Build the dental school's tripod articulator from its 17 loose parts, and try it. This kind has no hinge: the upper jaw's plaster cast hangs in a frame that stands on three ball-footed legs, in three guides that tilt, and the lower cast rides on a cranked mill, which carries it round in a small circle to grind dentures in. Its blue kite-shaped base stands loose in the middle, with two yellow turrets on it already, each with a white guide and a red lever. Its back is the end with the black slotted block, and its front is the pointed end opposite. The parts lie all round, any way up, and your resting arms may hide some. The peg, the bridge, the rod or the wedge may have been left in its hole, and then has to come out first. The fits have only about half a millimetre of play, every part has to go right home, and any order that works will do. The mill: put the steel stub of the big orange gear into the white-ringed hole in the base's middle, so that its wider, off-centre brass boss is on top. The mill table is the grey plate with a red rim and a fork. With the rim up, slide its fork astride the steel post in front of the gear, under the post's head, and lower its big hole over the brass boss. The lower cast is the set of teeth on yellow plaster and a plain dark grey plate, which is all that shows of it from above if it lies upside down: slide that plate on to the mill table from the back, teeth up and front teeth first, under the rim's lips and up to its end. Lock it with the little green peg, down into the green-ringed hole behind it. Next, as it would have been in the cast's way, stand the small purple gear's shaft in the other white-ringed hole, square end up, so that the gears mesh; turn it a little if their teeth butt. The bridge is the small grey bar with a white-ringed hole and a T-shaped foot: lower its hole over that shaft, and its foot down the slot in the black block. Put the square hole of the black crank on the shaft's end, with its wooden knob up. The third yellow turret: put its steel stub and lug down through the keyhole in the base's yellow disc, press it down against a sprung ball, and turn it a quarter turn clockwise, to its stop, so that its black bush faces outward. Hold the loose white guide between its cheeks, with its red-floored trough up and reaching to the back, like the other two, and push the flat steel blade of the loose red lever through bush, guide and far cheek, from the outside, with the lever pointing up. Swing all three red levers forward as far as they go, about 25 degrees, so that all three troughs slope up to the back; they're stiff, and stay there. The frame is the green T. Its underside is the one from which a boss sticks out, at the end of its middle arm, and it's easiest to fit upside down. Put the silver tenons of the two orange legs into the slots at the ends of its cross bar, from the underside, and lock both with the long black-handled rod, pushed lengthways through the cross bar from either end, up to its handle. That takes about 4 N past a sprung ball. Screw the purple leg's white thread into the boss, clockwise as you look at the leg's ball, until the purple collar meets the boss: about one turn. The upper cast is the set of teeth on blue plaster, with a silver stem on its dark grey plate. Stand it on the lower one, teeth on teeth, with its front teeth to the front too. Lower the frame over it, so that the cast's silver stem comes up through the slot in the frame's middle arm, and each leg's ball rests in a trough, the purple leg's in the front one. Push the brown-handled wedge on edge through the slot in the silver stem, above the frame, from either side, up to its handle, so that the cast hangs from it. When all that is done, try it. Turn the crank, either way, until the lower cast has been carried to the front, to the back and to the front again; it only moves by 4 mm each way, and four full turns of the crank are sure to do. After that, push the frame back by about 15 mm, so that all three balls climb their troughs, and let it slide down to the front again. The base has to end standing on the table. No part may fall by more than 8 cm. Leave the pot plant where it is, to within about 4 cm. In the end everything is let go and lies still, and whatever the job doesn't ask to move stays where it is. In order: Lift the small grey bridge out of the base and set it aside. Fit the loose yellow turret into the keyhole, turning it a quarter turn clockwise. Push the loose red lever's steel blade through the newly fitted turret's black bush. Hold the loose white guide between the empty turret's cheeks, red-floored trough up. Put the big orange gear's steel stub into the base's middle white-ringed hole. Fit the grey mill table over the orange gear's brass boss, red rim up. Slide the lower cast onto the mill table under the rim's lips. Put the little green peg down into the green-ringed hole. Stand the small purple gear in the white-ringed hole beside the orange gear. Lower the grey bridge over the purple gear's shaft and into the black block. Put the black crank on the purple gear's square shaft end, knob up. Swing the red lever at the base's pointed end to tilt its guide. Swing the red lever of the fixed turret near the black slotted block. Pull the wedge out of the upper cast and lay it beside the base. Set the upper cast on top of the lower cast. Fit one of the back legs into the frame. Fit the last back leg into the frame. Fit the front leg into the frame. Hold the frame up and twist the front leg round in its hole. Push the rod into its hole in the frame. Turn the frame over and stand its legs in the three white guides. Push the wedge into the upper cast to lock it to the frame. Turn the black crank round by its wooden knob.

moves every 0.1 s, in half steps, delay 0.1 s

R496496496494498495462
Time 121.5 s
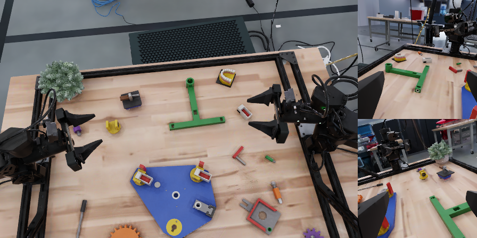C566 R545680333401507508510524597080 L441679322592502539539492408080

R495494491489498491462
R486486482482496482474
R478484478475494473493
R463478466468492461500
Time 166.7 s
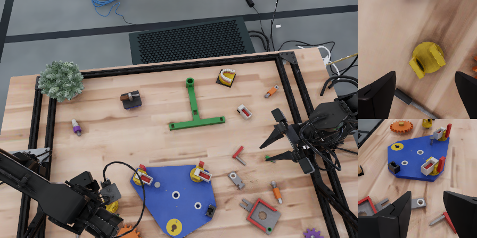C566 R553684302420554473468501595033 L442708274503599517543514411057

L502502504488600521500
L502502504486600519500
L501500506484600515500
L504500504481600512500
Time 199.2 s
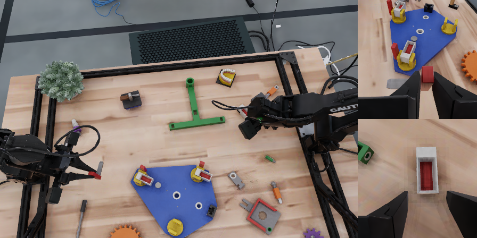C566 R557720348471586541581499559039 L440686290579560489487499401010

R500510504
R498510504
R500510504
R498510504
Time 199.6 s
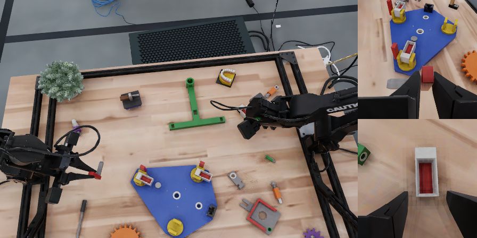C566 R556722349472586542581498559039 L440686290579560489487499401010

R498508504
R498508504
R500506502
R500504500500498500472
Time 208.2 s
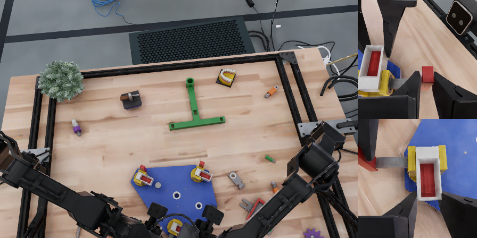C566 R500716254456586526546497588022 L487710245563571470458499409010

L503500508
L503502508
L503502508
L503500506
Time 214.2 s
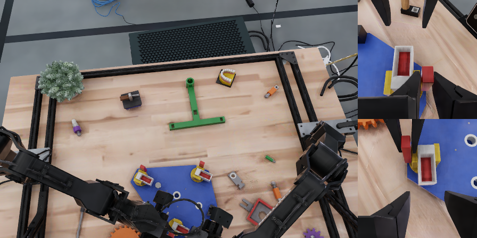C566 R505708252456586525546497589035 L491710253564571470459499409010

R504492496 L496500502493500485491
R504490496 L496502504492500483491
R504490498 L498500502493500487491
R502494500 L494500501492500481491
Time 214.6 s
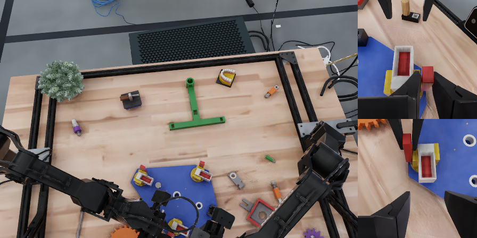C566 R505706251456586525546497589035 L490710253570564468458499409010

L494500501488500475491
L494502503492500483491
L494502501490500483491
L494502501486500477491
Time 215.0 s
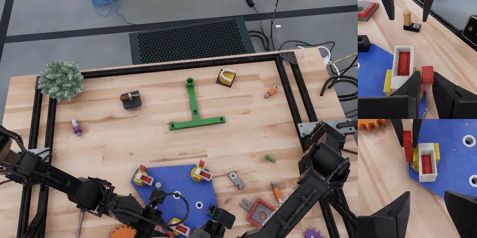C566 R506705251456586525546497589035 L490710254578552464459500409010

L494502501492500483491
L496500502492500481491
L496498502489500473491
L494504501492500481491
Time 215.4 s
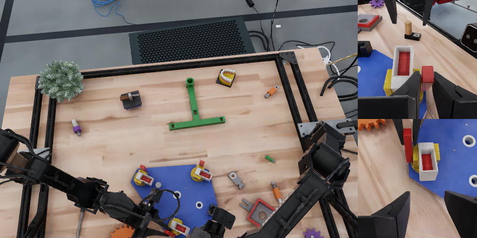C566 R506705251456586525546497589035 L489710254585537462459499409010

L496502500492502483491
L496496500486502475491
L494502501490500483491
L496500500497500494491
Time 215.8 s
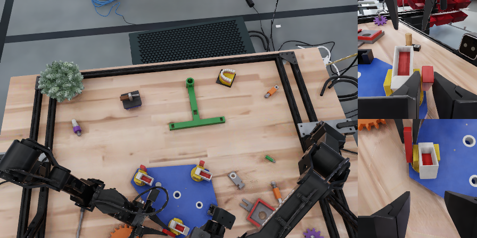C566 R506705251456586525546497589035 L488711255589521459458499409010

hold
hold
hold
L500502498500500500514
L500502498500500500510
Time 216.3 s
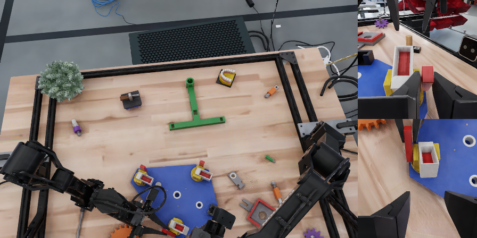C566 R506705251456586525546497589035 L488711255589520459459499409010

L500500500500500500507
hold
hold
hold
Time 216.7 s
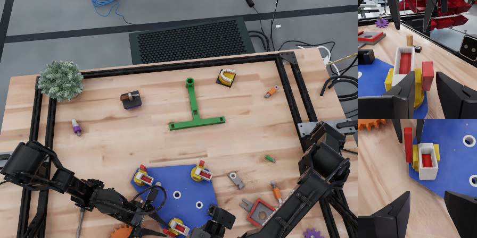C566 R506705251456586525546497589035 L488711255589520460459499409019

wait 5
R501490508498498500500 L494500503
R505478515498496500500 L485498507
R509456533496490500500 L473494513
R513440546492486501500 L462492518
R526428565490482503500 L458494518502502504500
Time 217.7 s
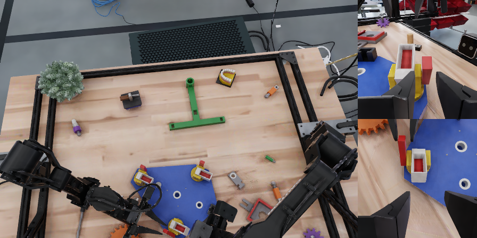C566 R507699255455587521542499591035 L484710257589520460459499409019

R536420578490478503500 L461496512503502508500
R550424585491474505500 L474502499506504517523
R555430588491472509500 L485508490510504523523
R568448587493470513500 L490504483515506532514
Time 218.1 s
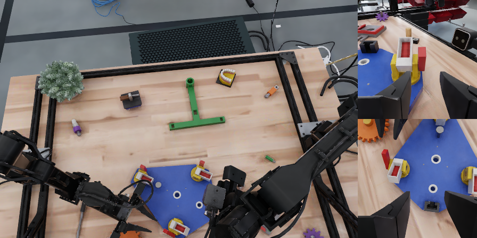C566 R515683271450586507527508596035 L478709258587528459458499409033

R576458588496468516500 L492498479517506534500
R586476587498466522500 L480488482518506536500
R592490584499464526500 L469480489518506536500
R595516574503464530500 L450468497521508534500
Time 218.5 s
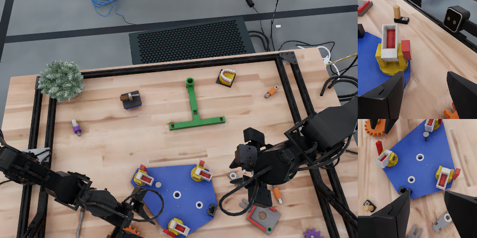C566 R531675288440579491503513599035 L474708255575552460454499411040

R594532566507464535500 L437464504521508534500
R576546546511466535500 L435468505522508536500
R557550532511472535500 L439474502526510541500
R536540518509480527500 L456486494530510545500
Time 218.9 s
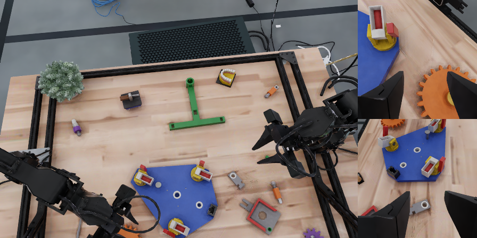C566 R548681300427564478477507597035 L462702255557575466449499414040

R521530510508488519500 L469496485531512547500
R508512505503494508500 L483514474535514548500
R504506502 L489522467537516548500
L491524471536514544500
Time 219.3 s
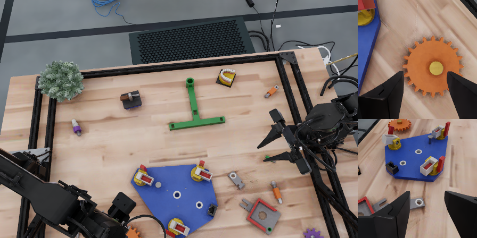C566 R552685302421555474469501595035 L457702251526595482441500419040

L490518475530512537500
L492514483522508524500
L493508489515506516500
L498504496505502507500
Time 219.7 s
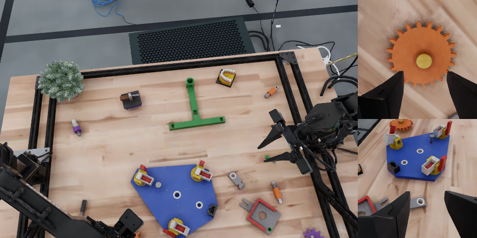C566 R552685302421556473468501595035 L455706247502600499435501424040

hold
hold
hold
hold
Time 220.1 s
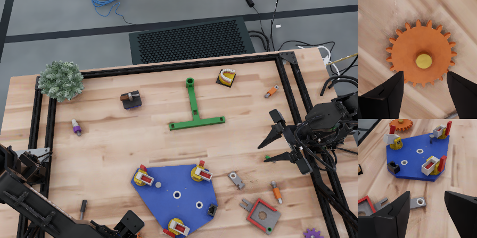C566 R552685302421556473468501595035 L455707247500600501435501424040

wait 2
L500506500
L498512500
L498526500
L498534500
L498538502
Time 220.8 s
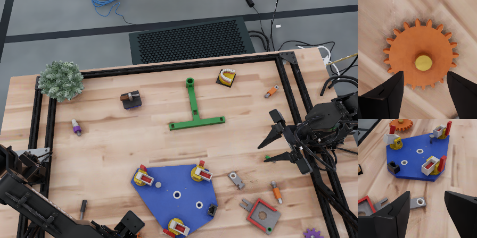C566 R552685302421556473468501595035 L454710247500600501435501424040

L498532502
L498528502
L500518500
L500516500
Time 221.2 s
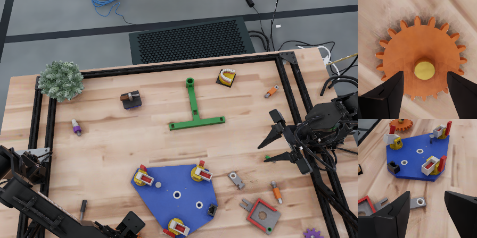C566 R552685302421556473468501595035 L454716247500600501435501424040

L500514500
L500514500
L500512500500498500500
L500510500
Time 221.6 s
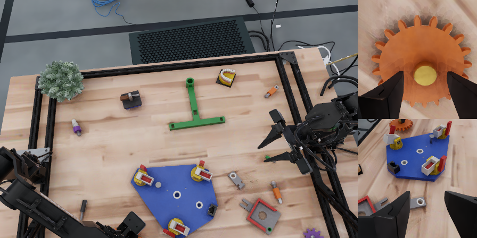C566 R552685302421556473468501595035 L454719247500600501435501424040

L500504500
L500506500
L500508500
L500508500
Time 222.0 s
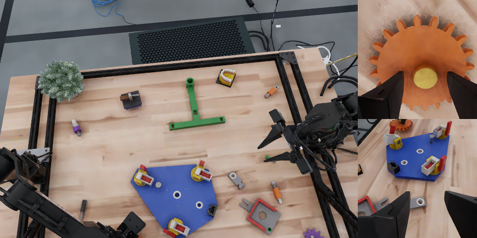C566 R552685302421556473468501595035 L454720247500600501435501424040

L500502500498500500472
L500502500500500500472
L500502500500500500482
L500502500500500500490
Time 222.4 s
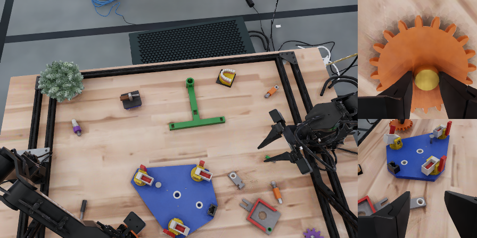C566 R552685302421556473468501595035 L454721247501600500435501424024

L500502500500500502490
L498502502500500502490
hold
hold
hold
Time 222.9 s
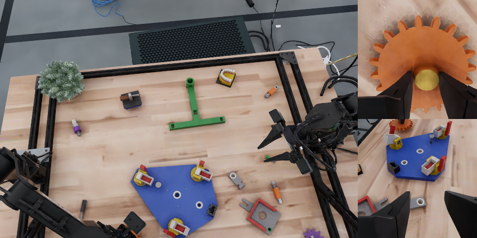C566 R552685302421556473468501595035 L454721247501600500436500424024

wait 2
L500494500
L500486500
L505466507500506500490
L513450513500510498490
L527430533500524498490
L535418548502536498490
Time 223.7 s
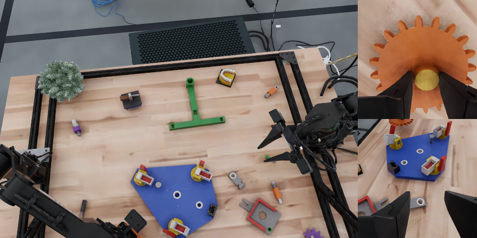C566 R552685302421556473468501595035 L455714249500600500432500427024

L548418565502548500490
L555426576502554500490
L569456573500556498490
L580482568500554498490
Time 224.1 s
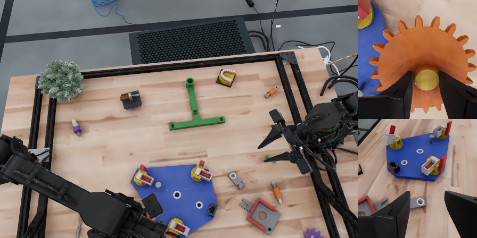C566 R552685302421556473468501595035 L465699263500600501411500454024

L592520564502550498490
L600542562502548500490
L591550557500542500490
L577548554500536498490
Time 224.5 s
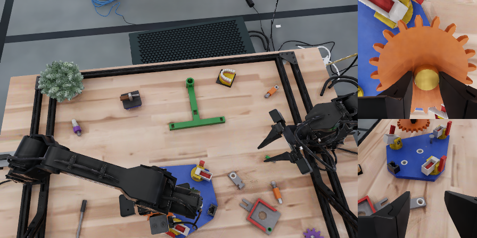C566 R552685302421556473468501595035 L483704276499600501401499486024

L548534539500524498490
L534522526500518498490
L515508512500508500490
L506502505
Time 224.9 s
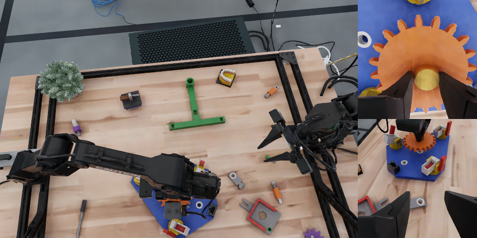C566 R552685302421556473468501595035 L492711283499600501400499502024

hold
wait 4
L502500498
L502504500
L500506500
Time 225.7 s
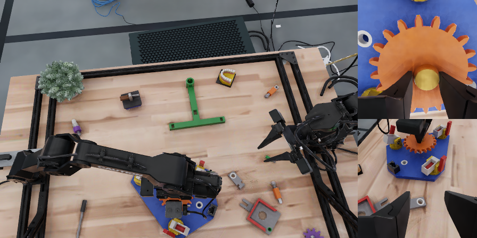C566 R552685302421556473468501595035 L492711283499600501400499503024

L502510502500500498490
L502508502
L500508500
L502508500498500498490
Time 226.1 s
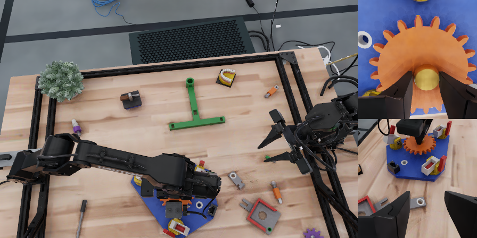C566 R552685302421556473468501595035 L492713283500600501400500503024

L502510502
L500508502
L500508502
L500508500
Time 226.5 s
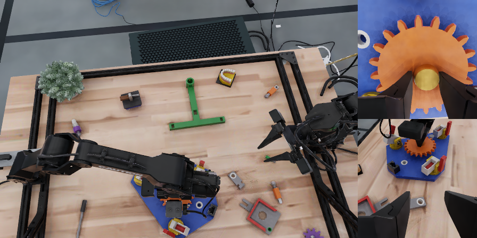C566 R552685302421556473468501595035 L492715284501600500400501502024

L502508500498500498490
L502508500
L500510500
L500508500
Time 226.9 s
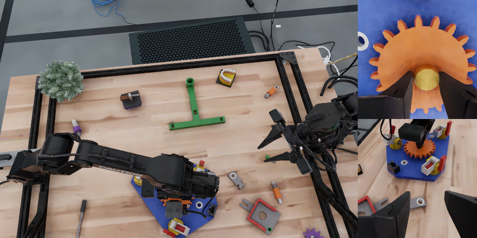C566 R552685302421556473468501595035 L493716284502600499400502502024

L500510502
L502506502
L502506500
L500508500
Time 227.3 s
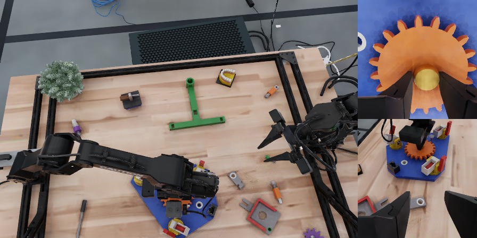C566 R552685302421556473468501595035 L493718284502600499400502502024

L500510502
L500510500
L500510500
L500510500
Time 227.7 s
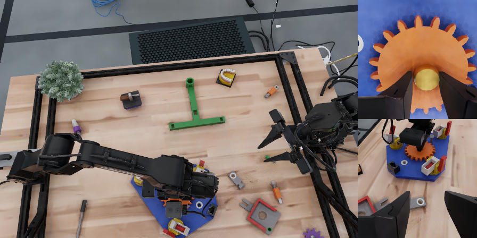C566 R552685302421556473468501595035 L493719284502600499400502502024

L500506500
L500506500
L500504500
L500506500
L500506500
L500504502
L500506500
L500500500
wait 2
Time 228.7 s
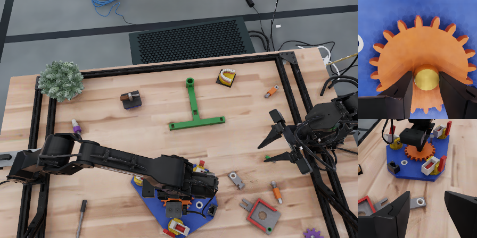C566 R552685302421556473469501595035 L493719284502600499400502502024

hold
hold
L500504500500500500514
L500502500500500500510
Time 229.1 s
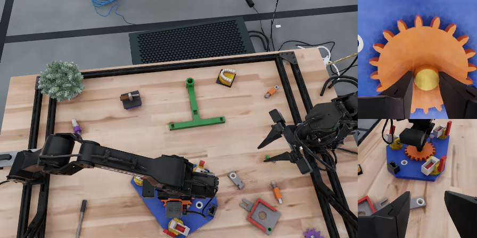C566 R552685302421556473469501595035 L493719284502600499400502502024

L500502500500500500507
L496502500
hold
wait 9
R499502494497504494540 L500494502
